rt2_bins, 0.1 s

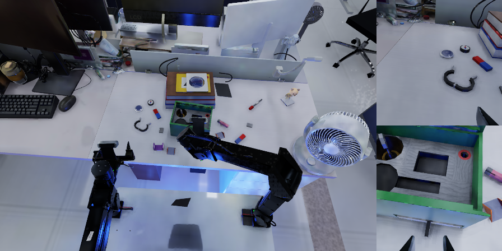R 311 -28 126, 75 -1 -66, 1 -100 3, 23. L 243 315 117, 97 6 -23, 8 -100 4, 88. Camera -137 9 932, 52 1 -85, 5 -100 2

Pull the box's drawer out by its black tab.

0 128 129 117 129 125 124 186 128 128 128 128 128 128 0
